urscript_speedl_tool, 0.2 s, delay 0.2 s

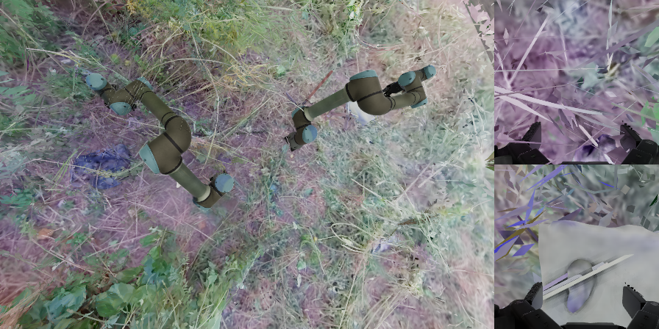R 1293 954 660, 0 100 0, -59 0 -81, 88. L -505 1181 457, -1 100 0, 99 1 12, 87. Camera 1243, 24 97 10, 97 -24 0

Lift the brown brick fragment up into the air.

speedl(in_tool([0.000, 0.000, 0.000, 0.00, 0.00, 0.00]), a=5) # right
rq_move(0) # right
speedl(in_tool([-0.003, 0.001, 0.049, -0.02, 0.00, 0.02]), a=5) # left
rq_move(73) # left
